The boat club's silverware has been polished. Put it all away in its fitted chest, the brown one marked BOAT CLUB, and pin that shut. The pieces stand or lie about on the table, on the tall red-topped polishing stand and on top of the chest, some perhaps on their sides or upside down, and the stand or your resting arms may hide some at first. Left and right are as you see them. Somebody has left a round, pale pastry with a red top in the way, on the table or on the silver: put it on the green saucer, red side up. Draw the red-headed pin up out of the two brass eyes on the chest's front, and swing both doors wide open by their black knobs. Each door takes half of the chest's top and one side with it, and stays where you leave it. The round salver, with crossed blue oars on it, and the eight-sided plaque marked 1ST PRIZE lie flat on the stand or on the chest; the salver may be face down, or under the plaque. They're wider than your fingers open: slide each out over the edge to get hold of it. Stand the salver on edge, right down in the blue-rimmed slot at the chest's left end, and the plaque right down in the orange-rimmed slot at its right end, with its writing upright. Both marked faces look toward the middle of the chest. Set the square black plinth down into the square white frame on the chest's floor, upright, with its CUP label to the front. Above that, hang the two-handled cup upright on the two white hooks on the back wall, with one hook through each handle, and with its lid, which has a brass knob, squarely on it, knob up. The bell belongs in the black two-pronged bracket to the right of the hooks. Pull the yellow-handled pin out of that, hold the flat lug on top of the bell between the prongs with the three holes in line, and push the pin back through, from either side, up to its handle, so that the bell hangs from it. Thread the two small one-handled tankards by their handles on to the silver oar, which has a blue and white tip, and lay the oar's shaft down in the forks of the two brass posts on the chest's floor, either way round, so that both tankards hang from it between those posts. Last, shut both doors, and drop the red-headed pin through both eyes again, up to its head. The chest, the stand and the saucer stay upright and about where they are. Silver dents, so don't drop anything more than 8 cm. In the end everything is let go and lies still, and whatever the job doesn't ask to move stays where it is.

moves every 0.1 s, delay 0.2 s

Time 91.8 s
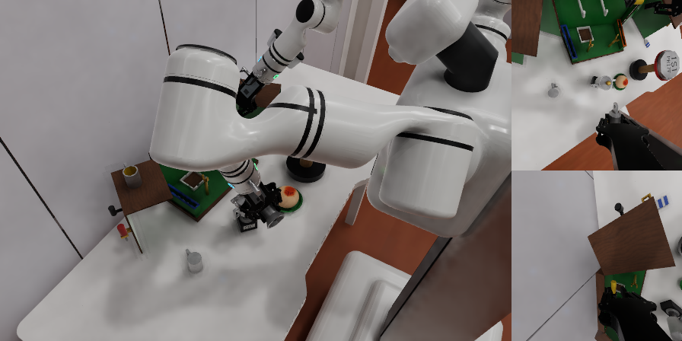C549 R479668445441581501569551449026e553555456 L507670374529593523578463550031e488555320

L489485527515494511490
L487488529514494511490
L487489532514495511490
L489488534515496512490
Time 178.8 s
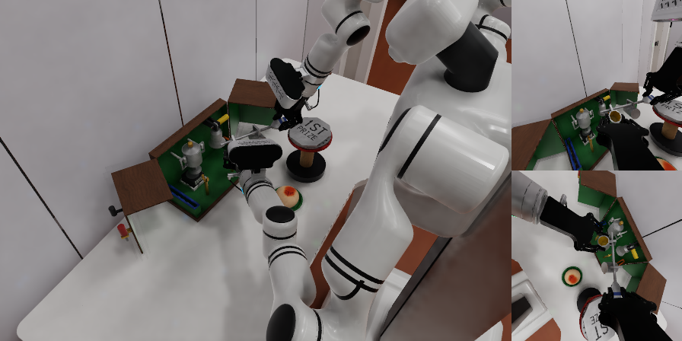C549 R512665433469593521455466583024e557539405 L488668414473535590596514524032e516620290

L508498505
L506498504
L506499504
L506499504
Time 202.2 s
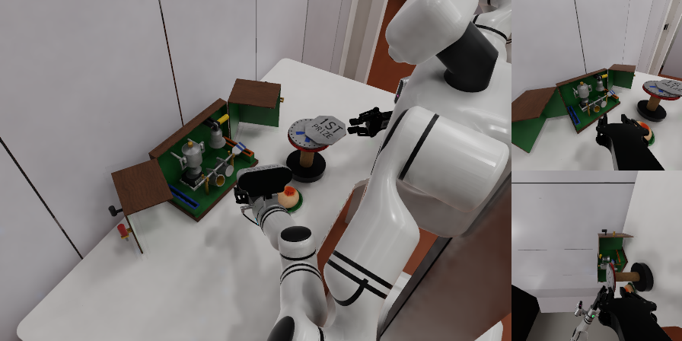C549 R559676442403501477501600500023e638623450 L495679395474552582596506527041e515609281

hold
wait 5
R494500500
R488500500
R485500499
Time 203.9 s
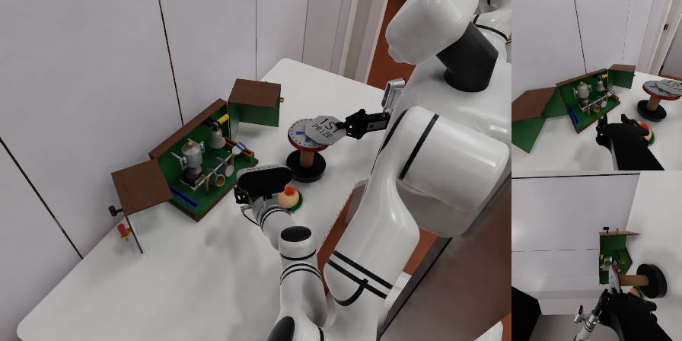C549 R550675441403500478500600500006e637624451 L495679395474552582596506527041e515609281

R500501500500500500495
R500490500
R500478500
R503485501
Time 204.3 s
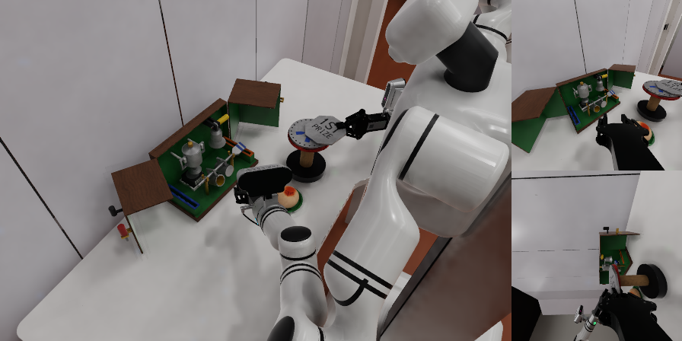C549 R549674440402500478500600500006e638623451 L495679395474552582596506527041e515609281

R504497502
hold
hold
hold
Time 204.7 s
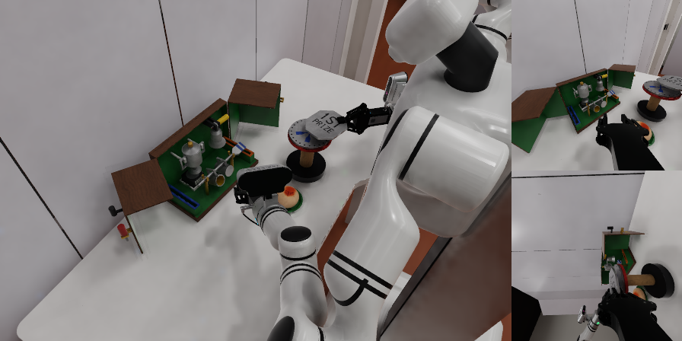C549 R550670440403500478500600500006e642618454 L495679395474552582596506527041e515610281

hold
R492488498503495494495 L506500503503499493481
R484477495506491488495 L513500506506499486481
R486474497508489485495 L518501506507499483489
R487478498508489484495 L519501506507498482500
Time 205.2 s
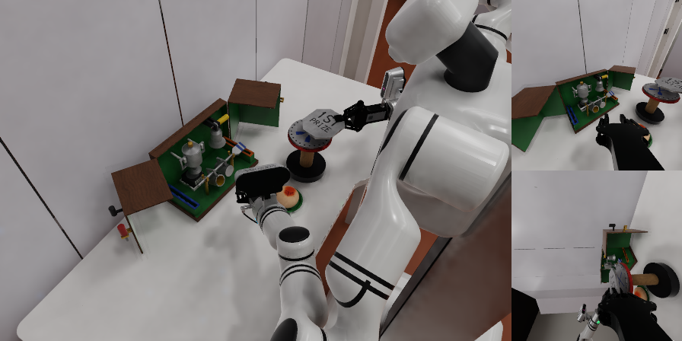C549 R545664439404508472507600504006e645610460 L496679396478550584596496528024e518611280

R484476498508489485495 L518501507506498482500
R483477497509490485495 L518501508507498483500
R483480499510491485495 L517500508507498483500
R482483499511491486495 L519500507507498481500
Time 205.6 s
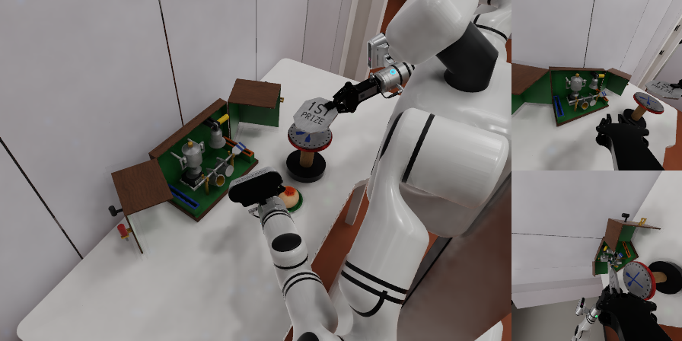C549 R538654436414532460528595516006e643588474 L503679399487545588591470529023e524615280

R479488501514492487495 L516498507507498483500
R478492502515493488495 L517499507507498483500
R477497503516494489495 L517499508507498482500
R476498504517495491495 L517499508507497482500
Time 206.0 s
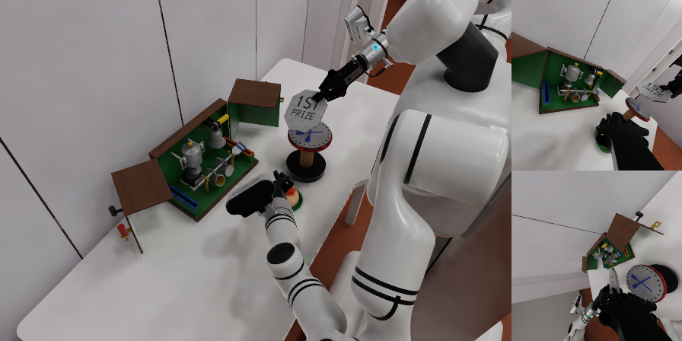C549 R531650435428555459544583534006e628569484 L510679402495539592579445527023e530620282

R475500503518496492495 L517498509507497483500
R474504504519497493495 L517498508507498482500
R474506502518497494495 L515497508508498482500
R475509500517497494495 L515498508508498483500
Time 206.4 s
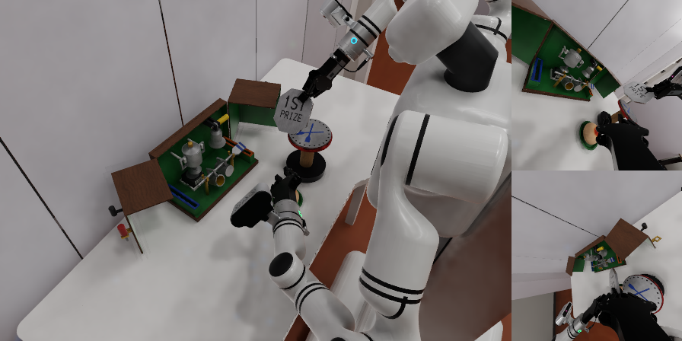C549 R522652438438574473553564555006e606558486 L517679405501530596561424523023e535625285

R476511501518498494495 L516497509507498483500
R476512501518498494495 L516497509507497482500
R477514500518498494495 L517497508508497482500e515512514
R477515501518498494495 L517498508508498482500
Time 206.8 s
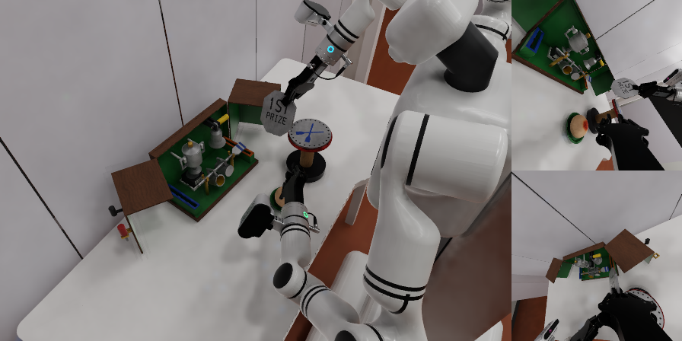C549 R513657440446584493557542570006e581555480 L522678408504519598540410516023e539629290

R477517500517498493495 L515497509508498483500
R475518501517499493495 L515496509507498483500
R475520500516499494495 L515495509507498484500
R476522500515498494495 L513497507506498486500
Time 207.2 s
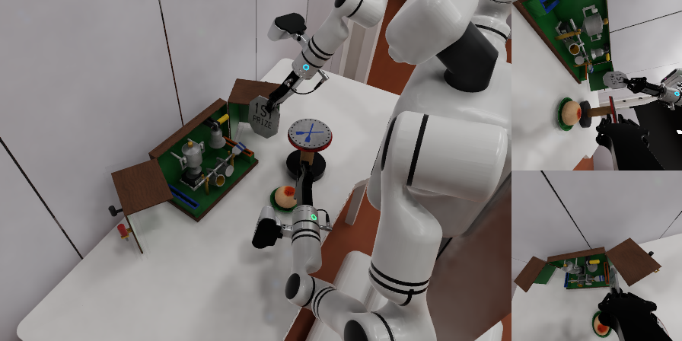C549 R503664443454588516560517578006e561556465 L529678411504507600515401507023e543633296

R482519500511499495495 L510498506505499489500
R486517498505500498495 L505498503503499495500
R489516500 L502497502
R490514501
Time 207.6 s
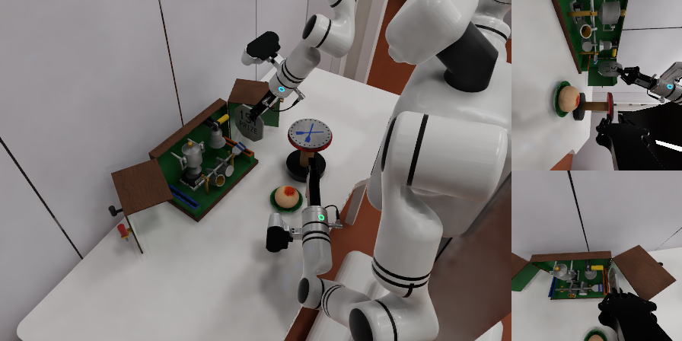C549 R494672444459586529560502580006e549562452 L533678413502501600501400501023e545636300

R492512501501499499495
R494510501
R496508500
R496506501
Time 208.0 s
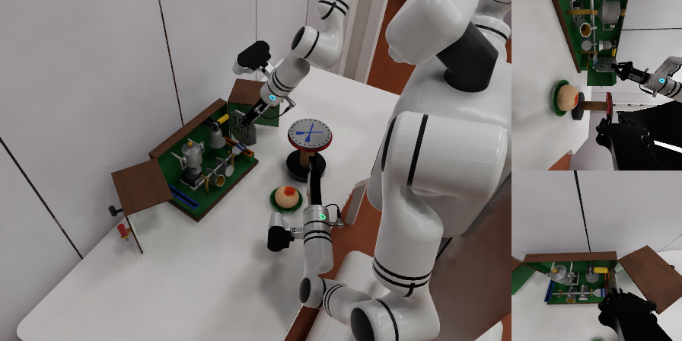C549 R491677444459586529559500581006e548567450 L533678413502500600501400500023e546636300

R496506500
R496506501
R496506501 Le494499499
R497505501 Le494499499
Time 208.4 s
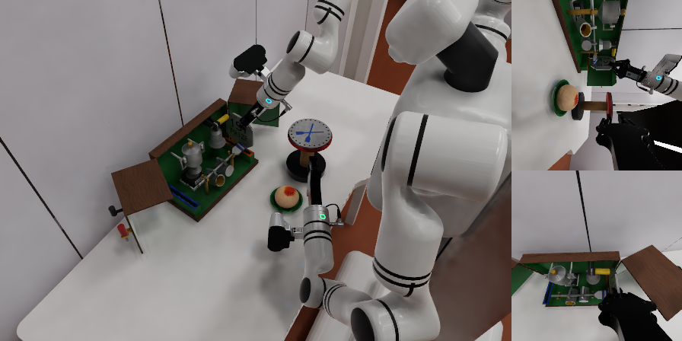C549 R489679444459587529559500581006e547569449 L533678413502500600501400500023e546636300

R499503500 L497501499
hold
hold
hold
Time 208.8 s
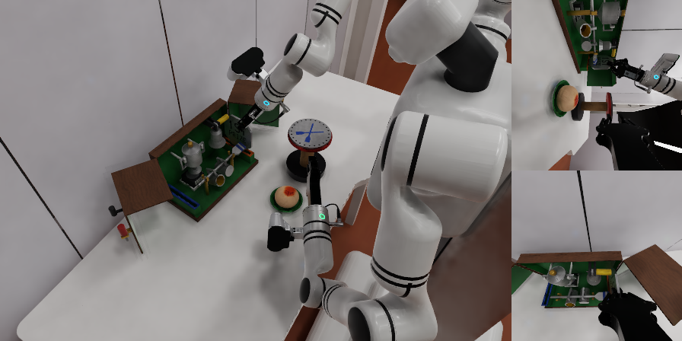C549 R488680445459587529559500581006e547570448 L533678413502500600501400500023e545636300

hold
hold
hold
R499501501501500500495
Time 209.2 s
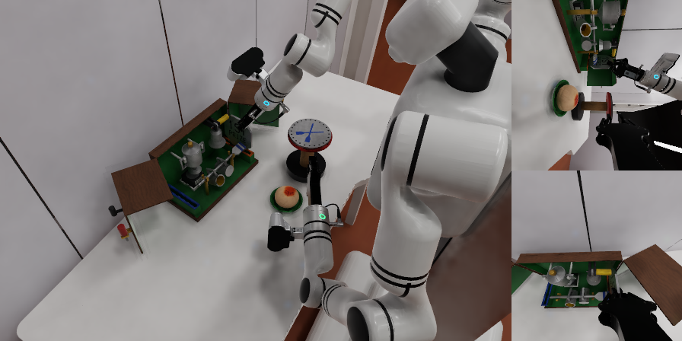C549 R488680445459587529559500581006e547570448 L533678413502500600500400500023e544636300

hold
R499501501500500501495
R498501502
R498502503
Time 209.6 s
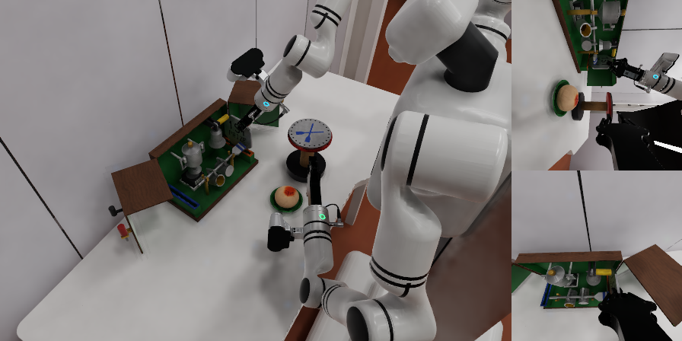C549 R488680445459586530559500581006e547571448 L533678413502500600501400500023e544636300

R497503503
R497504502
R498505501
R499504501
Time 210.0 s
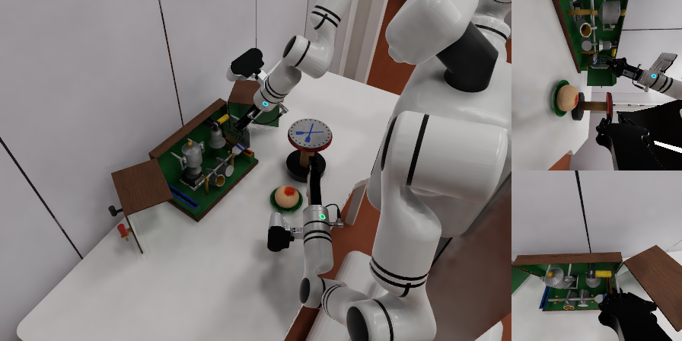C549 R487681446459586530559500581006e547572448 L533678413502500600501400500023e544636300

hold
hold
hold
R498502501
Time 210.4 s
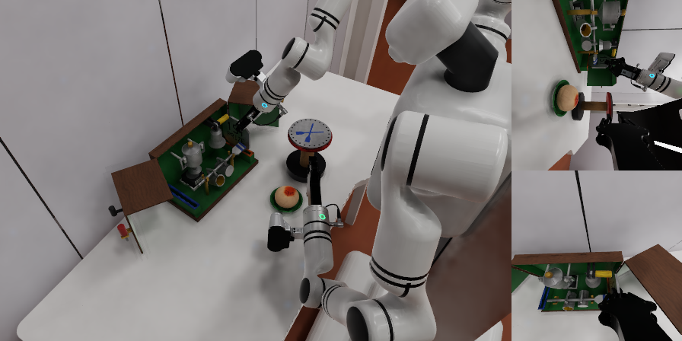C549 R487682446459586530559500581006e547573448 L533678413502500600501400500023e544636300

R497503501
R499505500
R501507500
R501505500
R500505500
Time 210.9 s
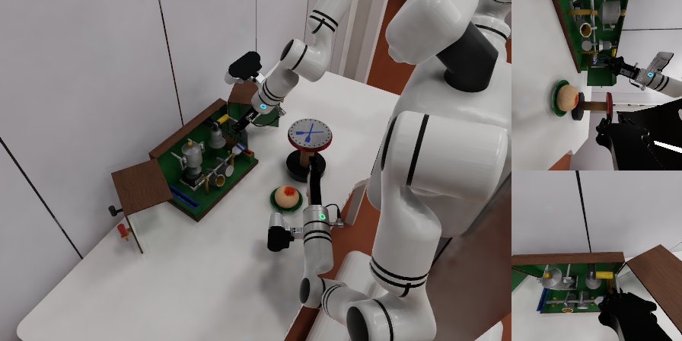C549 R486684446459586530559500581006e546574448 L533678413502500600501400500023e544636300

R499506500
R500505499
R500505499
R500506500
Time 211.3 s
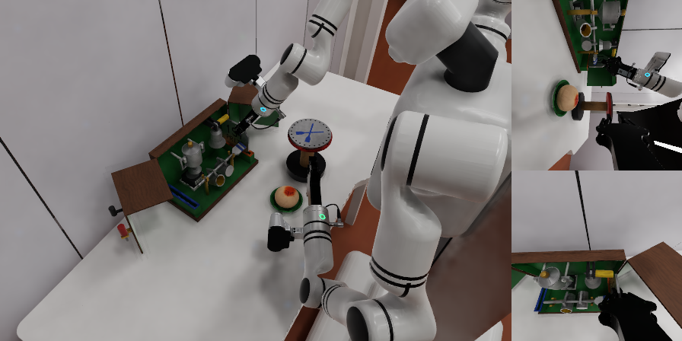C549 R486686446459586530559500581006e546576447 L533678413502500600501400500023e544636300

R501504500
R500500500
hold
R501499500
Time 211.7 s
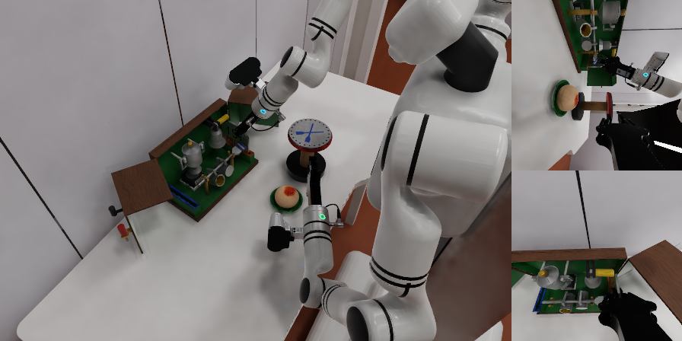C549 R486687446459586530559500581006e546577447 L533678413502500600501400500023e544636300

hold
hold
hold
hold
R499501500
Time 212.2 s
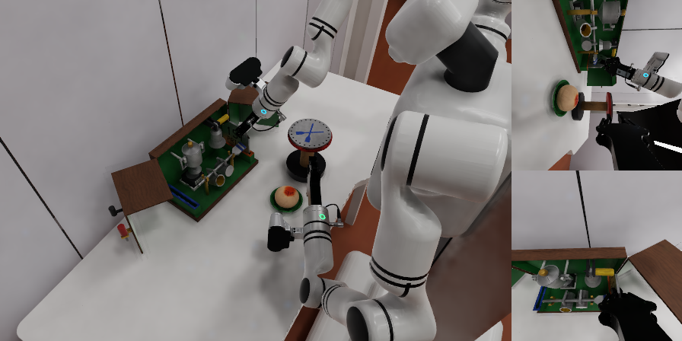C549 R486687446459586530559500581006e546577447 L533678413502500600501400500023e544636300

R499503500
R500504499
R500500500
R500500500
hold
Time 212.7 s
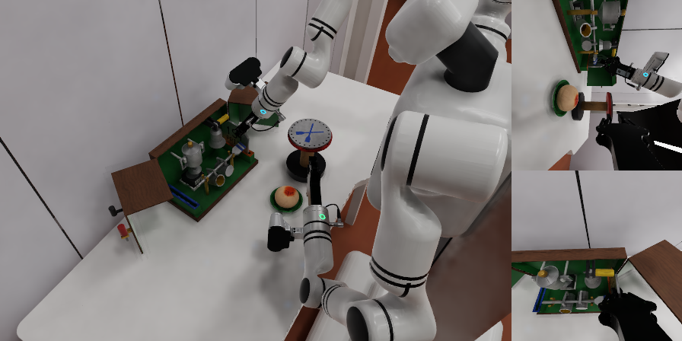C549 R486687446459586530559500581006e546577447 L533678413502500600501400500023e544636300

hold
hold
R500501500500500500514
R500501500500500500512
R500500500500500500509
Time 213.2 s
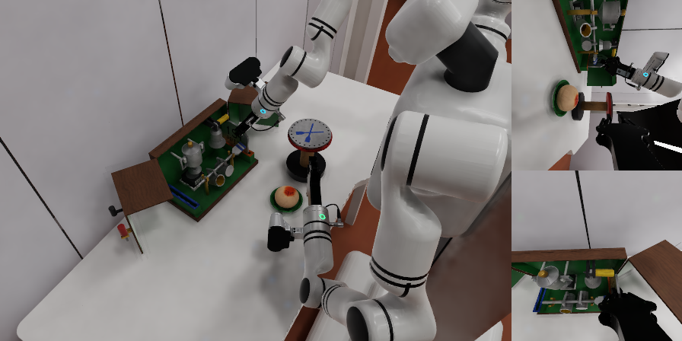C549 R486687446459586530559500581008e546577447 L533678413502500600501400500023e544636300

hold
hold
hold
hold
